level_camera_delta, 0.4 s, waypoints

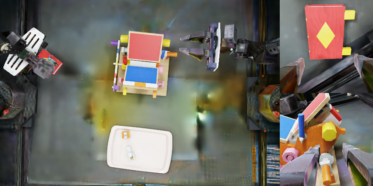R 132 735 187, -99 1 11, 11 18 98, 28. L -350 779 158, 1 100 -1, -59 0 -81, 62. Camera 846, -1 100 4, 100 1 0

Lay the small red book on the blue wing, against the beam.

R500500500500500500501 L506533498501503501501
